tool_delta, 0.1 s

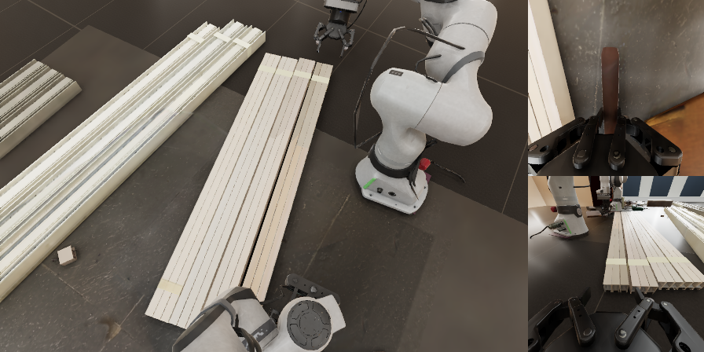R 252 822 963, -25 57 -78, -95 0 31, 88. L 73 858 19, 2 100 1, 90 -1 -43, 30. Camera 886, 0 88 47, 100 0 0

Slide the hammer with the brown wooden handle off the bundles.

R500500500 L511535503502498501470
